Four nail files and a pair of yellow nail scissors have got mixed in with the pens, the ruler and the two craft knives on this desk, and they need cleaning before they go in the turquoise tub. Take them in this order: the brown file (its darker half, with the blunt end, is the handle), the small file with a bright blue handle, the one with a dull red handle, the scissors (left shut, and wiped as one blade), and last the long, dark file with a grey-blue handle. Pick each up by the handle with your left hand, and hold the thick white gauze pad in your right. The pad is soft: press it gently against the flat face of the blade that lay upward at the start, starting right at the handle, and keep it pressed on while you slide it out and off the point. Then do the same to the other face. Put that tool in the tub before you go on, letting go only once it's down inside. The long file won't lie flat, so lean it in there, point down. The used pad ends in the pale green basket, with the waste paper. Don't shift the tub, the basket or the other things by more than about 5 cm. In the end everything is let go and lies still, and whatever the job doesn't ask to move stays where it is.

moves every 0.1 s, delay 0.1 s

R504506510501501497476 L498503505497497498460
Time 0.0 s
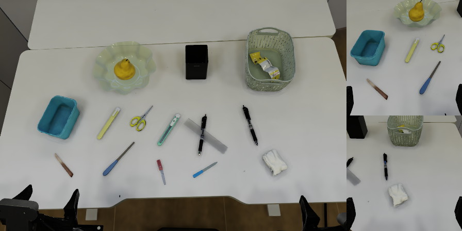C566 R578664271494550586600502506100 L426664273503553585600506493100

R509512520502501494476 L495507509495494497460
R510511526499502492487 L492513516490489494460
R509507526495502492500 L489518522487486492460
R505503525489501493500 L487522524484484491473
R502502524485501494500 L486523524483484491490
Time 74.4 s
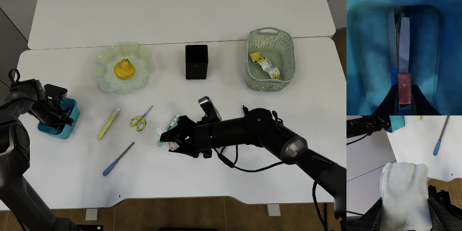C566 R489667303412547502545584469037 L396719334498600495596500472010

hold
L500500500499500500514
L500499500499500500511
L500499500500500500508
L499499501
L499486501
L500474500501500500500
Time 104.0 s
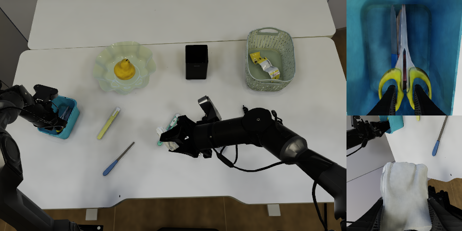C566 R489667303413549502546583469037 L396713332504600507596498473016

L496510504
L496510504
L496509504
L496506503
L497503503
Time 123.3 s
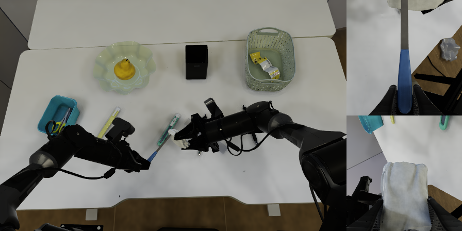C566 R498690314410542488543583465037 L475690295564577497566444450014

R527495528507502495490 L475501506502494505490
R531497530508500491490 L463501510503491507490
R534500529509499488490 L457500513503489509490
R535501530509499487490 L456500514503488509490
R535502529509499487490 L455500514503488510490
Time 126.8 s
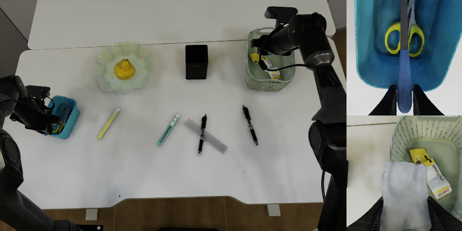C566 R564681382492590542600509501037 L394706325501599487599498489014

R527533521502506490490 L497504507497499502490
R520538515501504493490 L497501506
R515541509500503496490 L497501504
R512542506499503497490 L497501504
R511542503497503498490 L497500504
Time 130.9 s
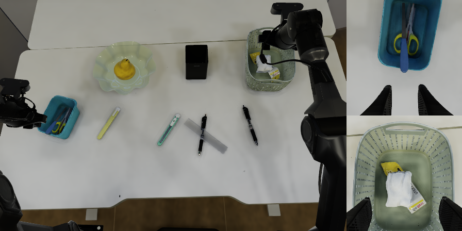C566 R571684388504590543600499494066 L393685323501599517599500489023

R498497498 L501498499
R498496498 L501498499
R498497498 L501498499
R498498498
R498498499
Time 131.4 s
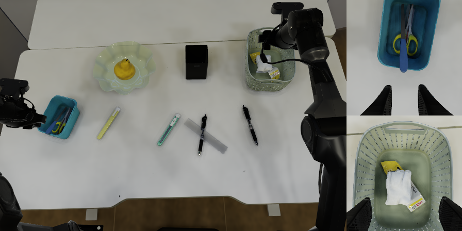C566 R572683388504590542600498495066 L394685323502598518599500489023

R498498500
R499498500
hold
hold
hold
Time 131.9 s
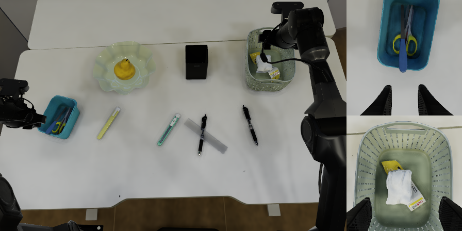C566 R571683388503590543600499495066 L394685323502598518599500489023

hold
hold
hold
hold
hold
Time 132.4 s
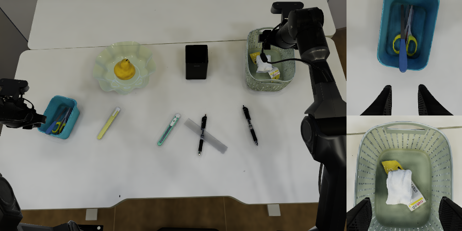C566 R571683388503590543600499495066 L394685323502598518599500489023

hold
hold
hold
hold
hold
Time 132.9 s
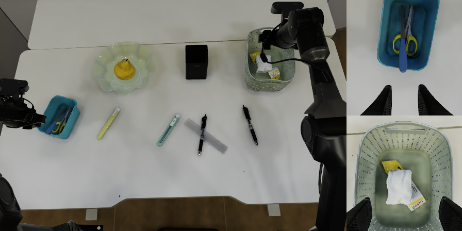C566 R571683388503590543600499495066 L394685323502598518599500489023

done
